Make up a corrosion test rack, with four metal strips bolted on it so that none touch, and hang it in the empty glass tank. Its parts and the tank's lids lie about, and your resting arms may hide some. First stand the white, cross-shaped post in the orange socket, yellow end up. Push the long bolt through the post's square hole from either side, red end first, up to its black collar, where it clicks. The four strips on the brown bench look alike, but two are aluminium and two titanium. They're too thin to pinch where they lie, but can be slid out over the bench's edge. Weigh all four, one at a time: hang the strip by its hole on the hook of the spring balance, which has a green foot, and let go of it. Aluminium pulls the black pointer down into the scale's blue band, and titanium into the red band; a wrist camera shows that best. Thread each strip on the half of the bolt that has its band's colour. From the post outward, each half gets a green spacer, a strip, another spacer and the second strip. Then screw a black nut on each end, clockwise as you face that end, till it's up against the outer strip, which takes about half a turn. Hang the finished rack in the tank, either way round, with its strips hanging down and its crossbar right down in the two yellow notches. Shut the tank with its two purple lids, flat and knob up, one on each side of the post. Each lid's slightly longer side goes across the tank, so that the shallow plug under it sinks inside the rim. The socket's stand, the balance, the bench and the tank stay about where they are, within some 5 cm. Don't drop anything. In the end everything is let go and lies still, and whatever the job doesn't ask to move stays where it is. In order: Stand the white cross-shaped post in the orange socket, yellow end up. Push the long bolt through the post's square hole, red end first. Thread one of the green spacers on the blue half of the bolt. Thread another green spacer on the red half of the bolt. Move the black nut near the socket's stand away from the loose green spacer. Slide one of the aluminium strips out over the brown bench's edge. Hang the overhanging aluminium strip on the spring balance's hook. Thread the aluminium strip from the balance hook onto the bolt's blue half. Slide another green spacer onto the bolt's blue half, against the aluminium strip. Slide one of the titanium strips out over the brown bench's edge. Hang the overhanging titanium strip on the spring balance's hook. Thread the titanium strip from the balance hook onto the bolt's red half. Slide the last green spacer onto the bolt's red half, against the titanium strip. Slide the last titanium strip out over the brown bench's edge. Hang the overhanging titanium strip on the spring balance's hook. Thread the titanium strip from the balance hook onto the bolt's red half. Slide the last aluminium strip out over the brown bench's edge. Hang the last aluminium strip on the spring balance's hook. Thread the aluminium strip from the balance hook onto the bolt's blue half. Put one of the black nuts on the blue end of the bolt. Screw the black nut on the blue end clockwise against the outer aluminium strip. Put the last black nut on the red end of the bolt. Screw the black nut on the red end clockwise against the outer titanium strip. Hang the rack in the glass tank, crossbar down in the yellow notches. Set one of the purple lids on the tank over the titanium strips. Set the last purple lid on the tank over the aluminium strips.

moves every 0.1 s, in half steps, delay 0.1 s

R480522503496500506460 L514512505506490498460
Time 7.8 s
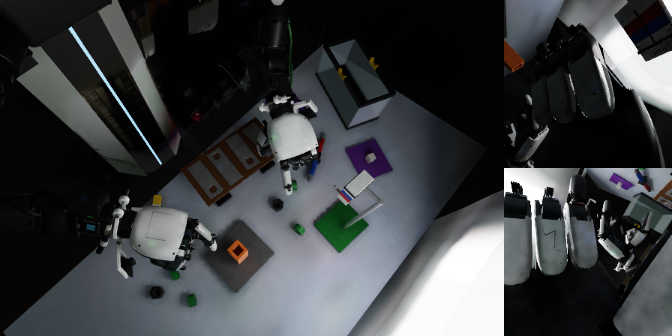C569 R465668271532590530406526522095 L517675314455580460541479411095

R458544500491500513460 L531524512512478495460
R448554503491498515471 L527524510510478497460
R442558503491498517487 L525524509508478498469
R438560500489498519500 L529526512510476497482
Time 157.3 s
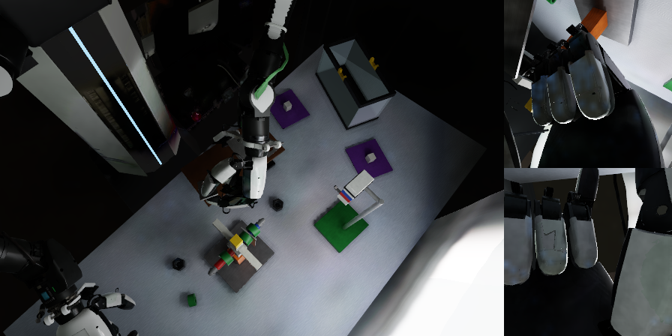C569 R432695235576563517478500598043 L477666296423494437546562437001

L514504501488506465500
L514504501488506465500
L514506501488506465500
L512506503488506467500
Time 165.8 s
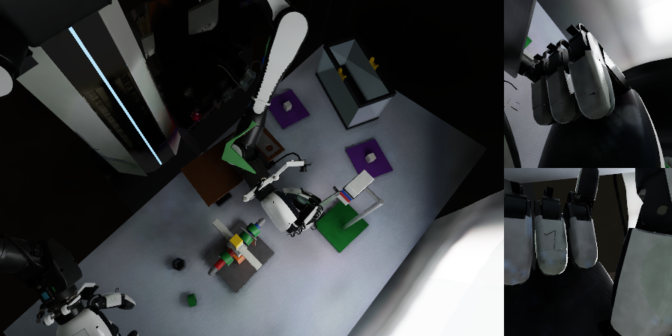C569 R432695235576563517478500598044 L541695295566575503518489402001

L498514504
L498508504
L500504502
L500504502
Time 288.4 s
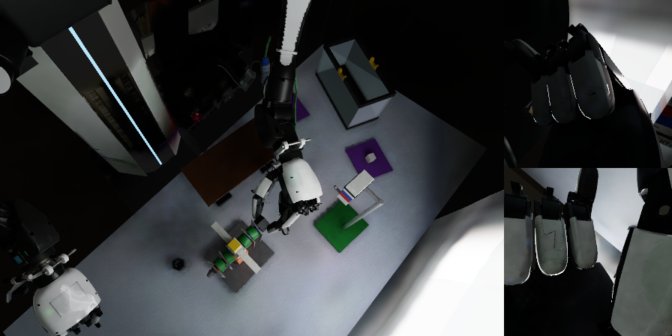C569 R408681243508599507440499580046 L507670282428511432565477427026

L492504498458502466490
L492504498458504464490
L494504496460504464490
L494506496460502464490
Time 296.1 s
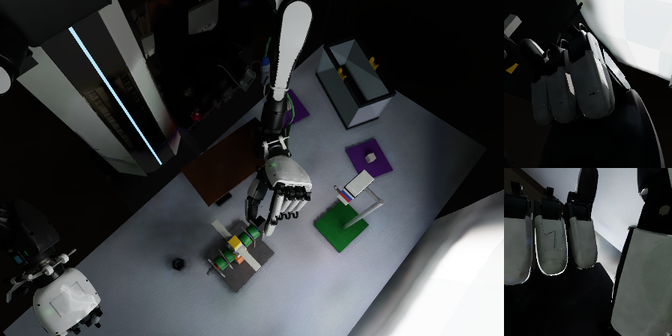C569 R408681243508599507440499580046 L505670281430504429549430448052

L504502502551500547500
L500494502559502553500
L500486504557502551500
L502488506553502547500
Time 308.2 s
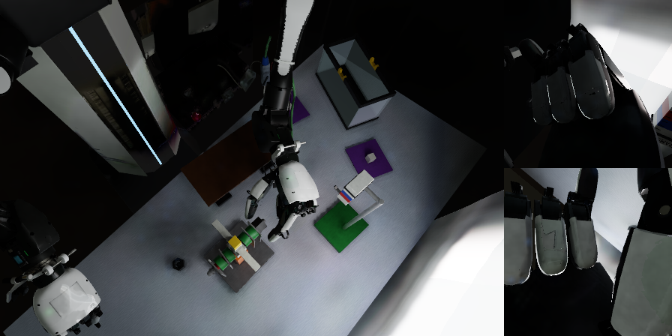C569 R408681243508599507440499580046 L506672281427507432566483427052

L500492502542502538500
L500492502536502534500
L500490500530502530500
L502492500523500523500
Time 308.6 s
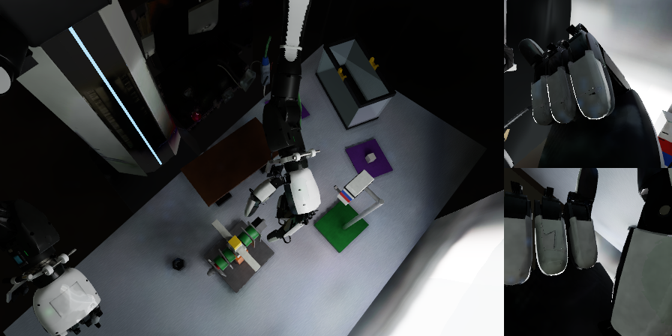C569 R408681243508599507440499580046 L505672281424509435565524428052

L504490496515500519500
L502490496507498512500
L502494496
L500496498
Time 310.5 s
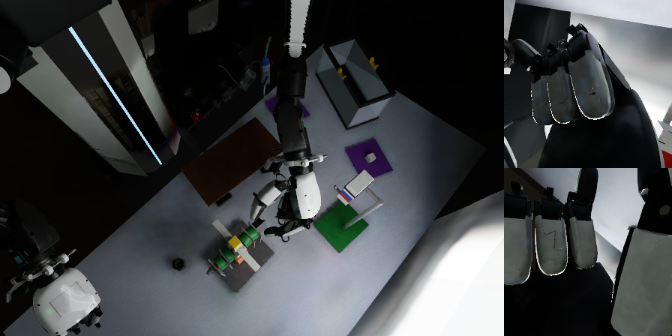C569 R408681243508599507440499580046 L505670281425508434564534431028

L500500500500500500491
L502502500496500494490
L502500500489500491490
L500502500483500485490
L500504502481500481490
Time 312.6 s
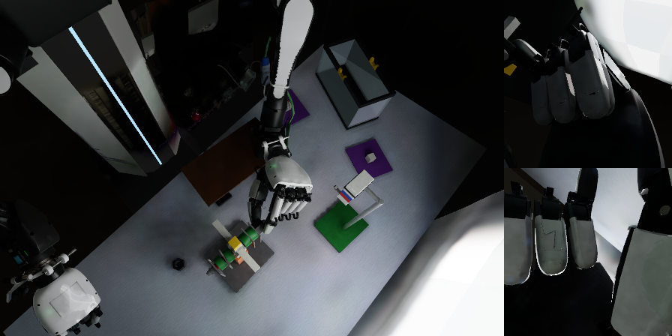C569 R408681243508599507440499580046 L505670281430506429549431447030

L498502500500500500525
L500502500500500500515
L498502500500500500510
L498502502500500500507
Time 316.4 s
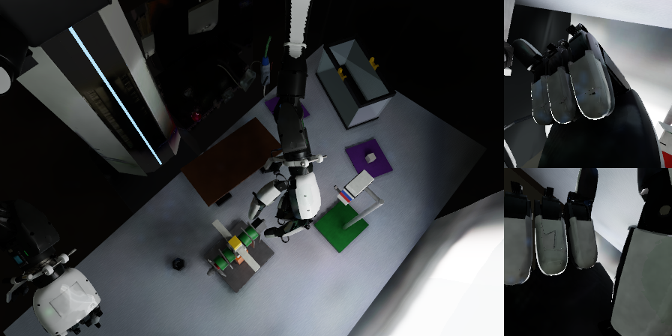C569 R408681243508599507440499580046 L505670281424508435563535431033

hold
L500500500500500500484
L500500500500500500484
L500502500500500500490
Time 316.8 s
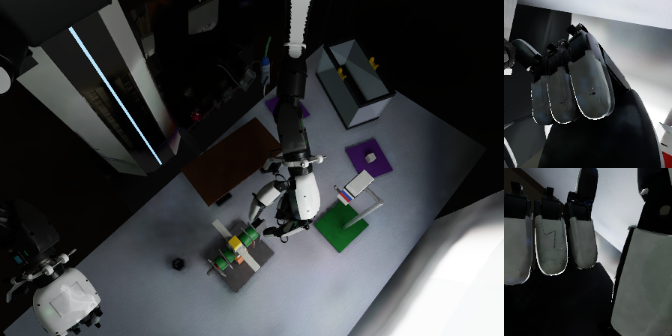C569 R408681243508599507440499580046 L505670281424507435563535431028

L500500500500500500491
L500502502500500500491
L502500502494500494490
L502500502487500489490
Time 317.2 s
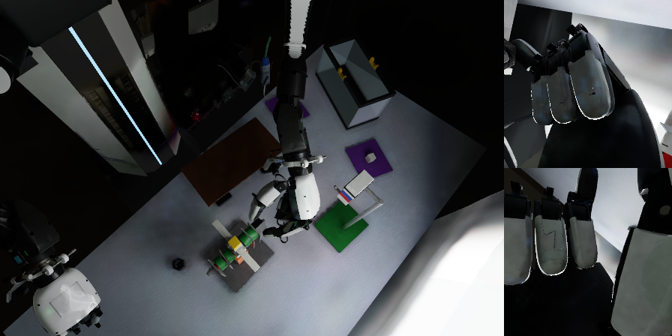C569 R408681243508599507440499580046 L505670280424507435563533430028

L502502502483500483490
L500502502479500479490
L502502502475498475490
L502502502472498474490
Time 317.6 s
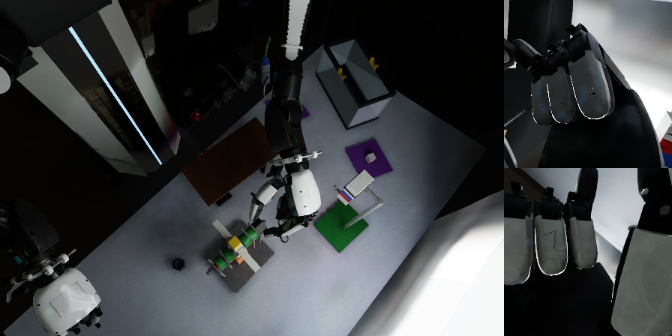C569 R408681243508599507440499580046 L505670280425507434566517427028

L500502500472498474490
L498502502472500474490
L498502502471500476490
L498502500471500476490
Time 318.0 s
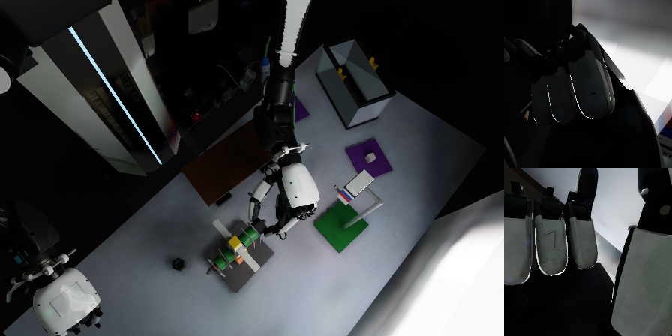C569 R408681243508599507440499580046 L505670280427508433566487426028

L502502500471498476490
L502502500471498476490
L502500500468500474490
L502500500468500474490
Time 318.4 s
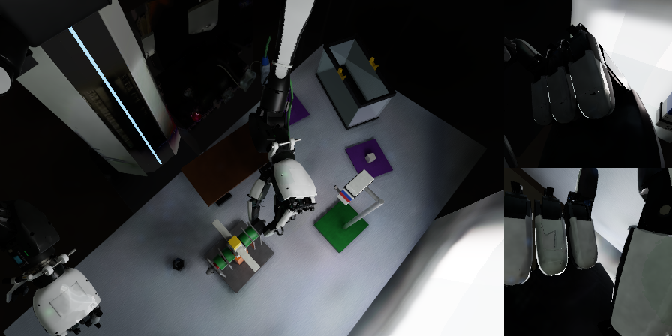C569 R408681243508599507440499580046 L505670281428507431562461431027

L500500500500500500490
L500500500500500500490
L500500504498502494490
hold
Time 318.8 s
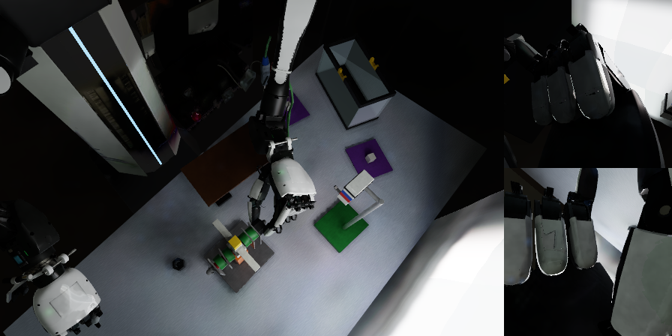C569 R408681243508599507440499580046 L505670280428507431560456433026

hold
hold
hold
hold
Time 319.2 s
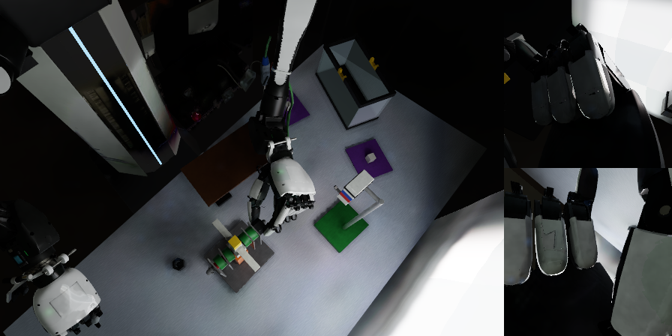C569 R408681243508599507440499580046 L505670280428507431559455434026

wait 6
R522508505502486500500 L494500498
R543518508506470500500 L488502499500504500490
R553526511508464500500 L490500499
R551528509508464500500 L494500500
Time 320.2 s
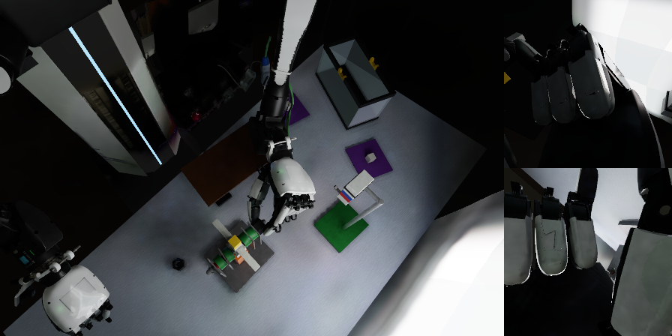C569 R415683244506599510428498569046 L504670281428507431559454433026

R553528509508464500500 L494500500
R550528507506464500500 L494500500
R553528509504464500500 L494500498
R550528507502462500500 L494500498
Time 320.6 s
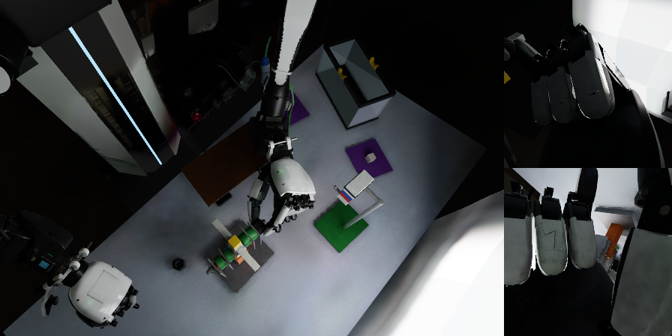C569 R424687245504599514414496551046 L504670281428507431559454433026

R553528511502462498500 L496500500
R550528507498464500500
R553528509498464500500
R557528511498464498500
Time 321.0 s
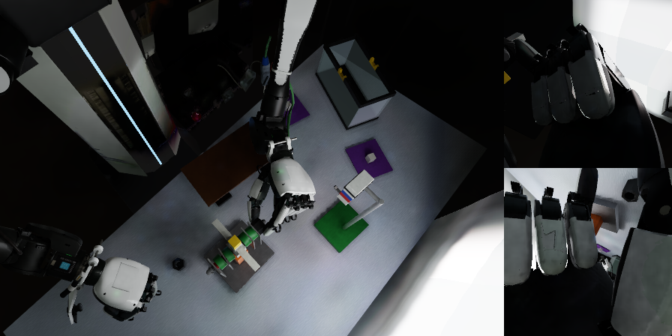C569 R435692248500599515403497523046 L504670281428507431559454433026

R559528513496464496500
R555526513496468496500
R539520512498478498500
R529518514500486498500
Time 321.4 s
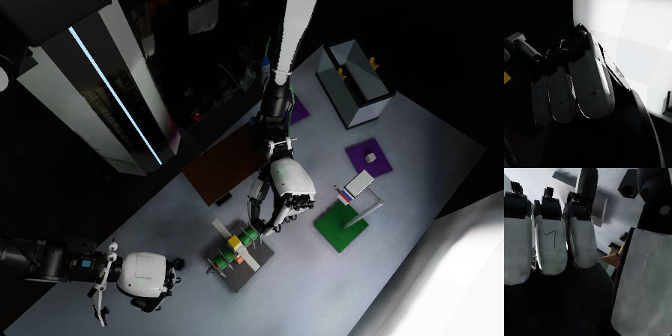C569 R443696250499599512400499503046 L504670281428508431559454433026

R525516517498488498500
R523514519498490498500
R519512519500492500500
R517510515500492500500
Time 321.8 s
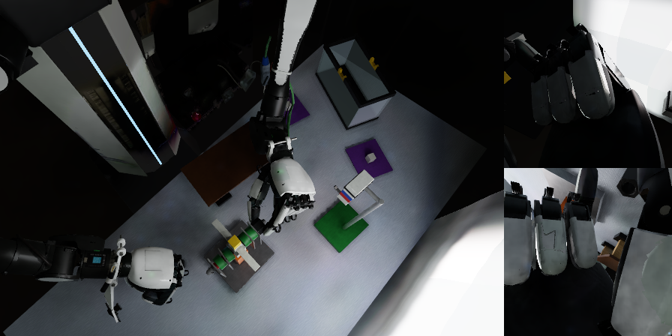C569 R447699252499599510400499495046 L504670281428508431559454433026

R515508511500494498500
R513508509500494498500
R513508509500494500500
R511508509498494500500
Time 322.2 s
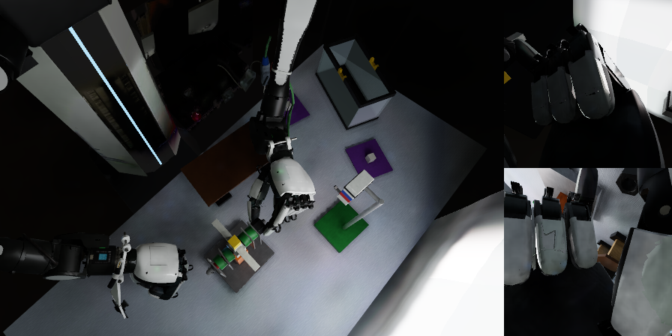C569 R449700254498600510400499491046 L504670281428508431558454433026

R508504506
R504502504
hold
hold
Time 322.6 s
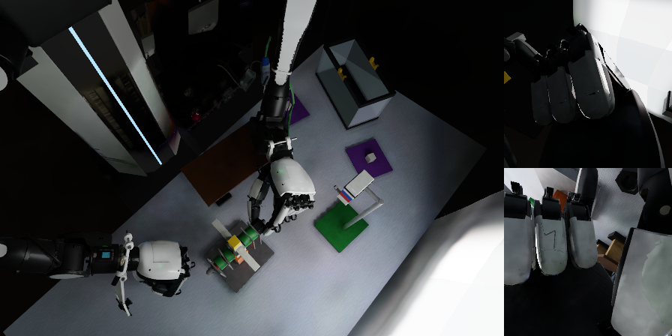C569 R450701255498600509401499489046 L504670281428508431558454433026

hold
R509510526
R515520549
R518526567506498500500
R516528573508496500500
R511518545506498500500
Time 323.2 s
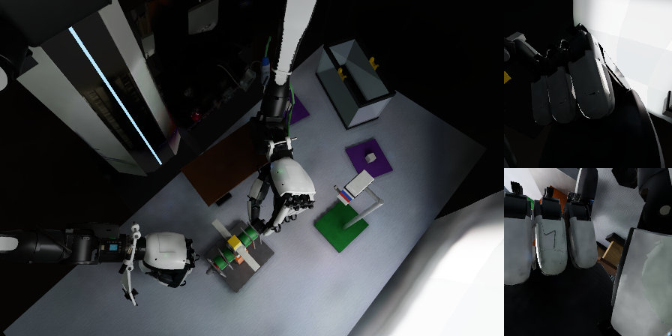C569 R453704262499600507401500489047 L504670281428508431558454433026

R505524520
R500532500
R498524496
R496514500500500502460
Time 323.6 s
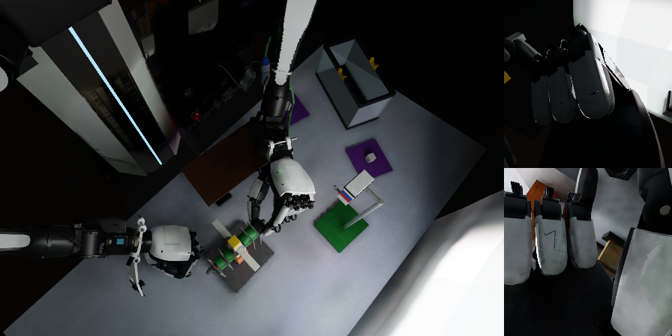C569 R454708265499600509401501488047 L504670281428508431558454433026

R498506502500500500460
R498504500500500500466
R496502500500500500477
R496502500500500502477
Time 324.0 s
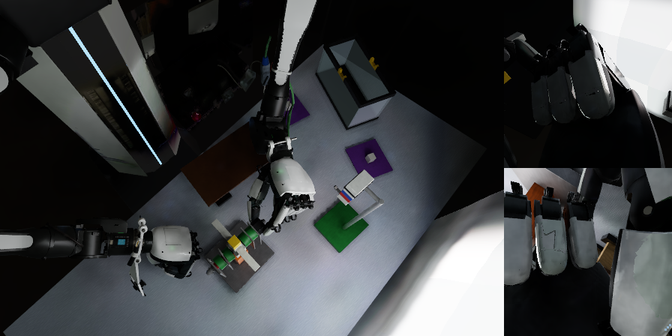C569 R455708265500600509401501488027 L504670281428508431558454433026

R498502500500500502477
R498476500
R498450500
R500456496
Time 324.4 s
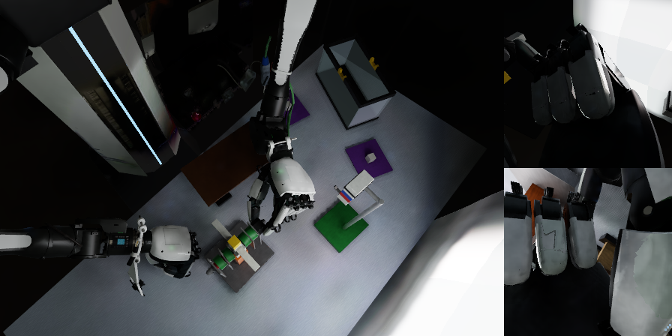C569 R453707265497599510401499488027 L504670281428508431558454433026

R506472492
R504490496
R502496498
R504496500
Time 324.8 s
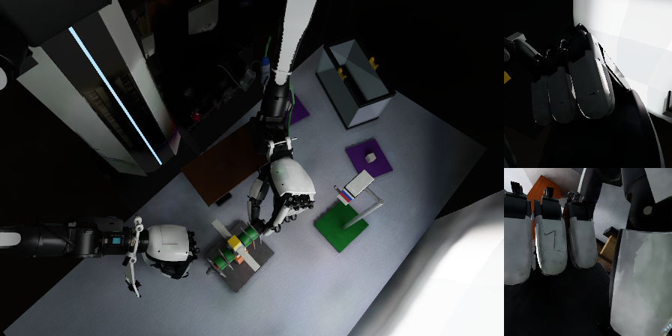C569 R454703264498600509401499488027 L504670281428508431558454433026

R504496500
hold
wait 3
R506492496511508489490
R513484489521516479490
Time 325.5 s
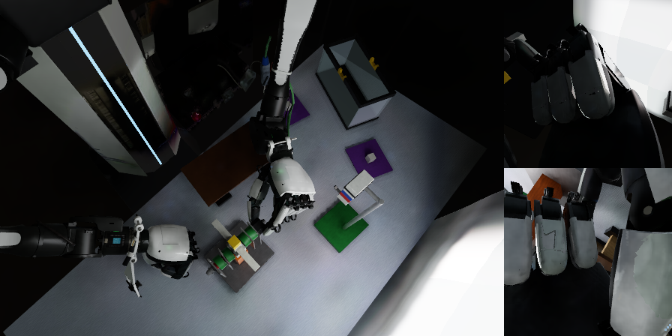C569 R454702265500599512401501489027 L504670281428508431558454433026

R517478479521516477490
R510480471523516479490
R510480471525514479490
R510478471525514479490
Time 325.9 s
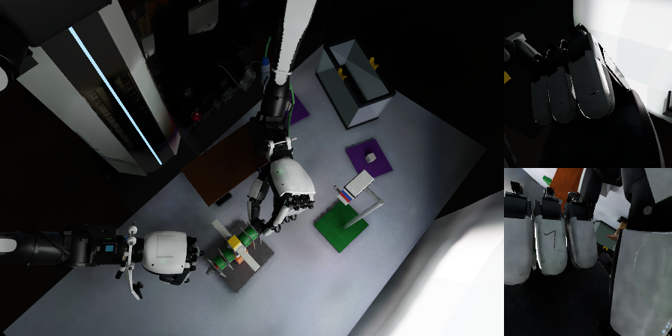C569 R459698264520592533402520504027 L504670281428508432558454433026

R510478471523514479490
R510478473525514479490
R511478477527512478490
R511476477527510478490
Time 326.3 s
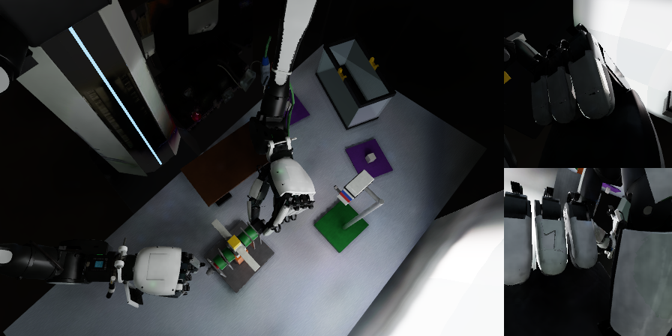C569 R461692260538579548407532519027 L504670281428508432558454433026

R511476479527508480490
R509478477527508480490
R509476475529510480490
R509476477529510480490
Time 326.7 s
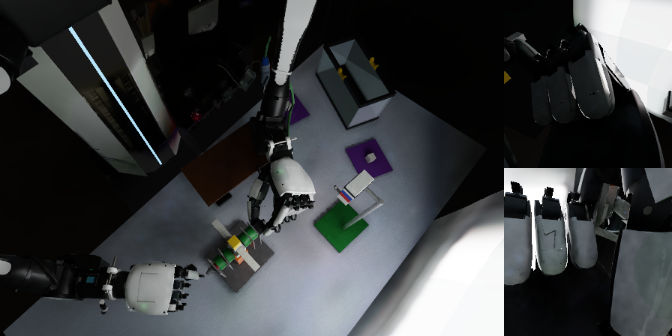C569 R464687257550563559413539531027 L504670281428508432558454433026

R509476479529508478490
R509476479529506478490
R509478479529506480490
R509478479529506480490
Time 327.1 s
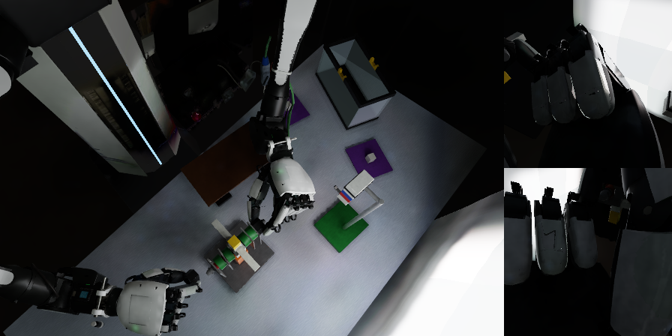C569 R466679253563536569423543547027 L504670281428508432558454433026

R509476481529506478490
R509478483529506478490
R511478487531506478490
R514478491531504478490
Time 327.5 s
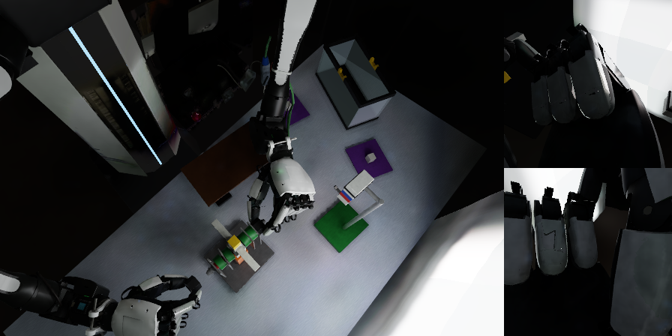C569 R468673249570510571432542560027 L504670281428508432558454433026

R516488501519502485490
R517500509508502492490
R515500513506500496490
R515498511506500496490
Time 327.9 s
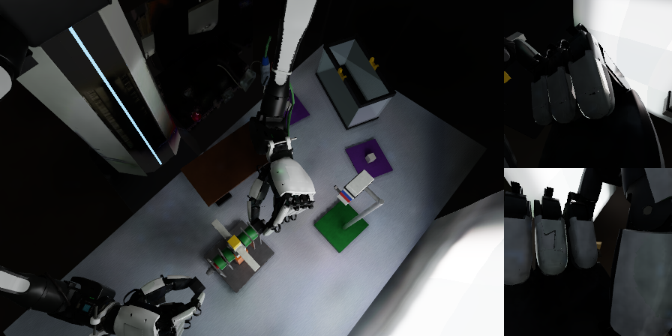C569 R470671249571499571436541565027 L504670281428508432558454433026

R515496509506500496490
R515496511506500496490
R513498511506500496490
R508500508
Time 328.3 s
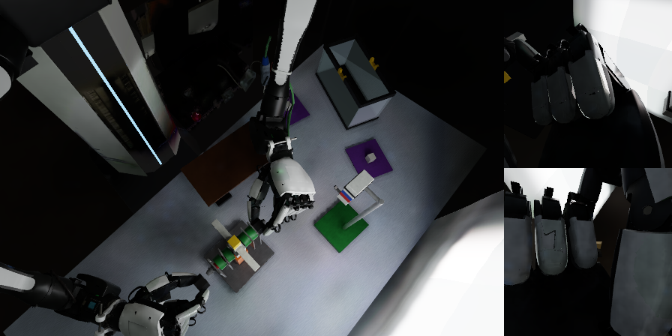C569 R473670251571495570437541566027 L504670281428508432558454433026

R504502504
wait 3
R500500502
R498500502
R500502504
R504502506
R506502508494500496490
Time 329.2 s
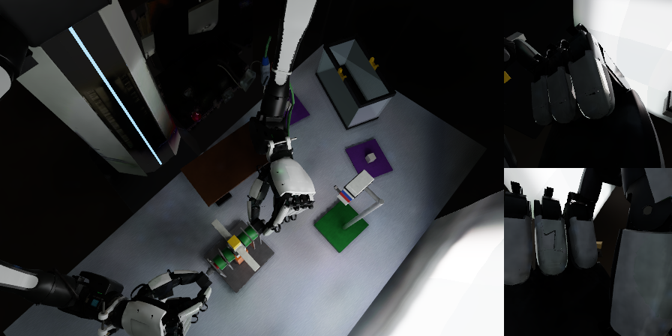C569 R473670252571493570438541567027 L504670281428508432558454433026

R509500510489500491490
R509500510483500483490
R507502510479500479490
R507502510479500477490
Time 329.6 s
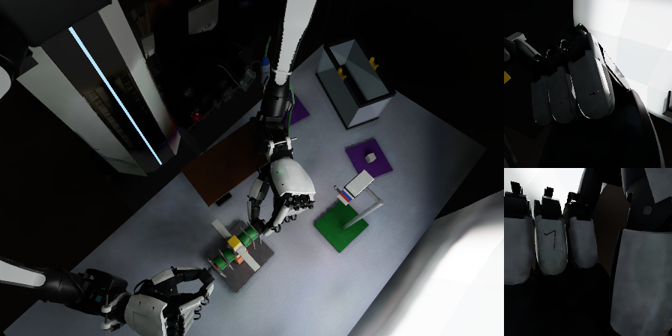C569 R475670254570495571442553562027 L504670281428508431559454433026

R509502510479500477490
R509502510479498479490
R500500500500500500490
R500500500500500500490
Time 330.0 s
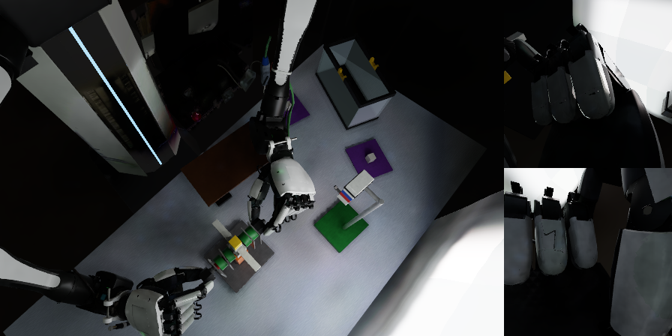C569 R475670254570495571448565555027 L504670281428507431559454433026

hold
hold
hold
hold
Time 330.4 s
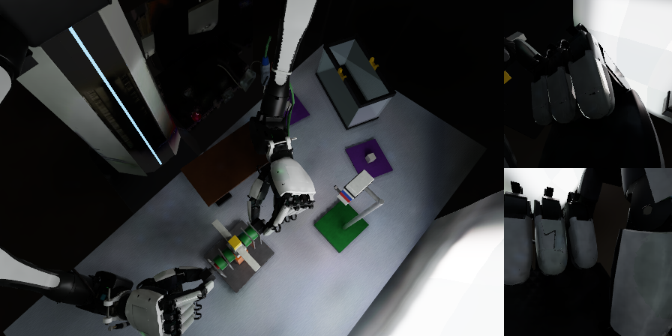C569 R475670254570496571448566554027 L504670281428508431559454433026

hold
R500500502508500506490
R498500500517500513490
R496500500521502517490
R496500498521502519490
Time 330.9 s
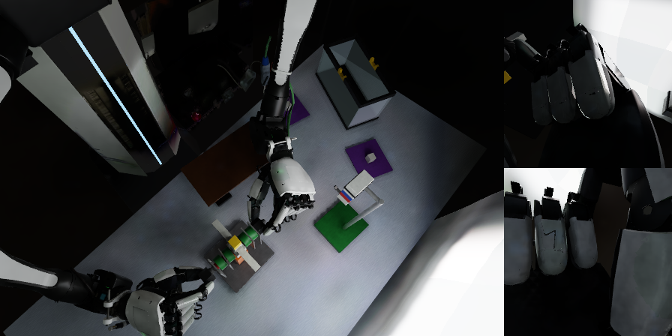C569 R475671254570494571445558560027 L504670281427508432558454433026

R500498500502502502490
R502496500483502487490
R504500506477500477490
R506502506475500475490
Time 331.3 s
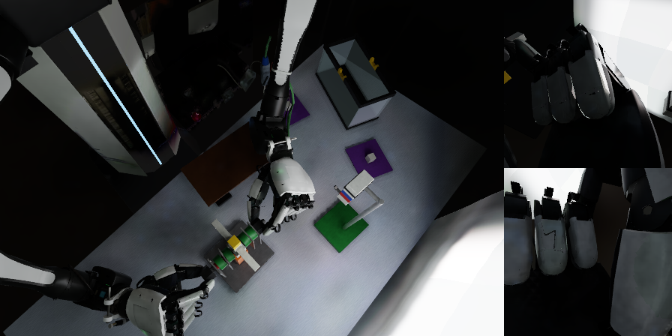C569 R476670255571495571446561558027 L504670281427508432558454433026

R508502508483500483490
R508502508493500490490
R508500508
R510498507
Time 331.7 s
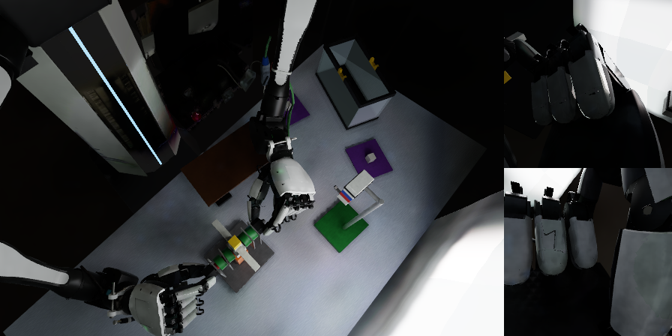C569 R477670256570495571453571552027 L504670281428508431559454433026

R511498509
R513498511
R515498513
R500500500500500500490
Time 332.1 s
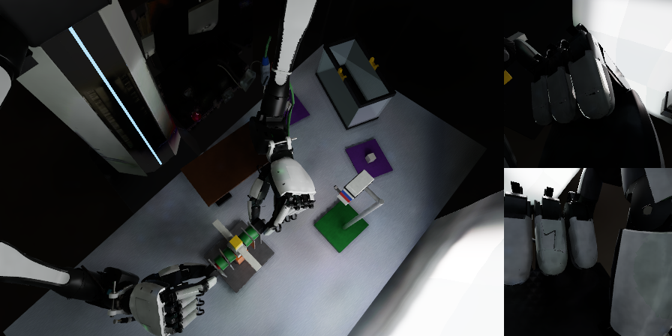C569 R477670255571495570454573551027 L505670281428507431559455433026

R500500500
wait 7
R502500502509500510490
R500502504517500517490
R500502506521498523490
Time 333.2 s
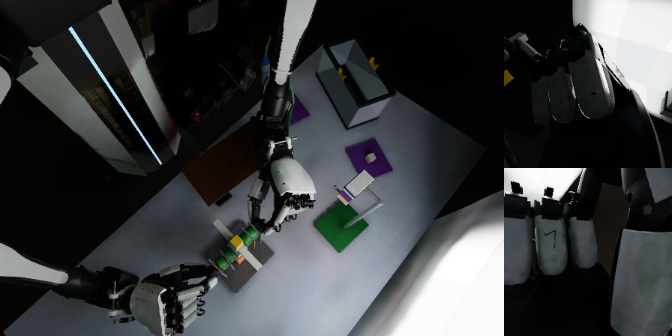C569 R477670255571495570452569554027 L505670281428508431559455433026

R500502508523498525490
R500502508521498523490
R501502510519498521490
R503502510519498519490
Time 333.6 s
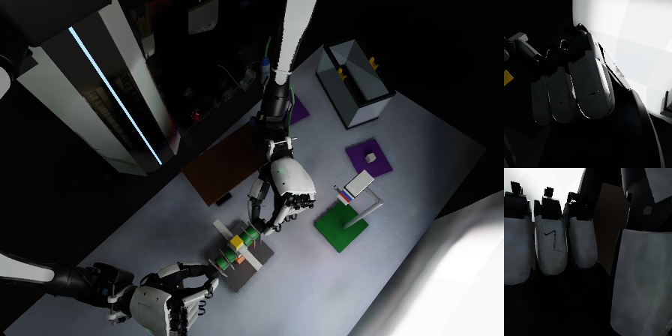C569 R477670255572495569442551564027 L505670281428508431559454433026

R503502512521498519490
R503502512530498526490
R503502510536498534490
R503502510536498534490
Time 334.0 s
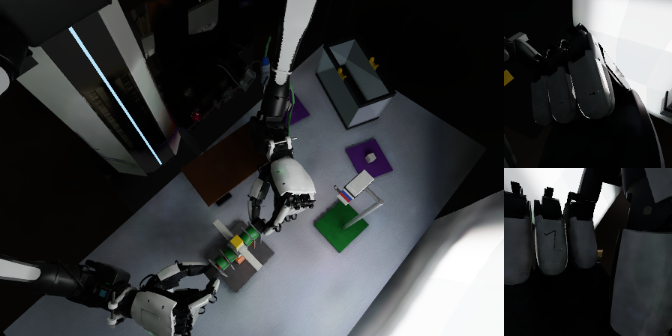C569 R477670255573494568436527572027 L505670281428508431559454433026

R503500510534498534490
R505500510532500532490
R505500510532500530490
R505500510532500528490
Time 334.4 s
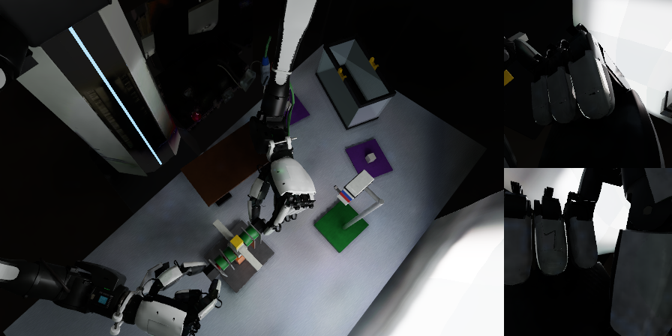C569 R478670255575494566433499575027 L505670281428508431559454433026

R505500510530498526490
R507500510529498524490
R507500510527498524490
R507498510515498513535
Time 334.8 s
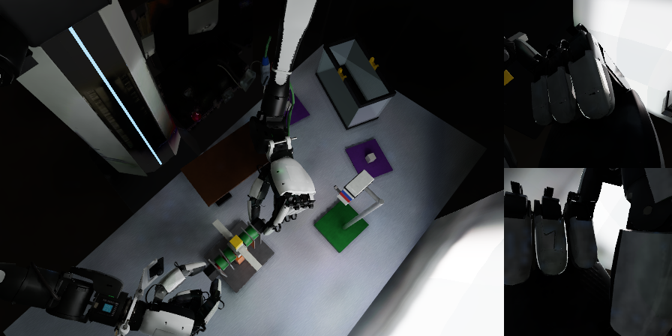C569 R478670256576494565437468571027 L504670281428508432558454433026

R508500508504498504535
R507500510502498500527
R500502504500500500516 L504502500
R496502498500502500510 L504502500
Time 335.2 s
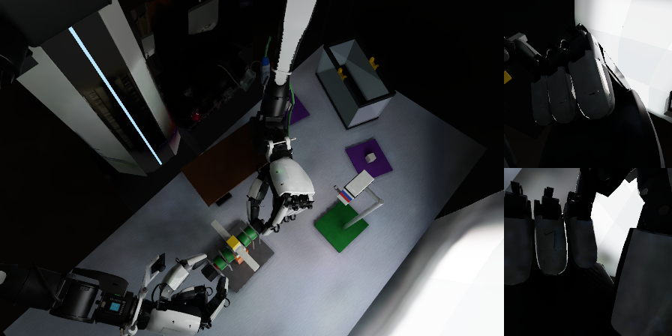C569 R479670258575494566436466569047 L504670281427508432558454433026

R496502498502502500507
R496502496500500500506
R496504496500500502505
R498502498500502502505
